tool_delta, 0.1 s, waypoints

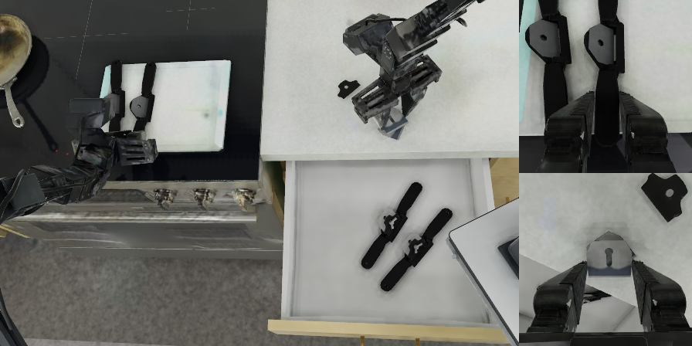R 115 817 410, 0 100 -1, 88 0 47, 44. L -376 820 416, 5 67 74, 100 0 -7, 23. Camera 850, -15 92 36, 99 16 0

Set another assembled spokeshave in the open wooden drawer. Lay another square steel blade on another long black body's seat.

R509482490503505489496 L509511480499499500489
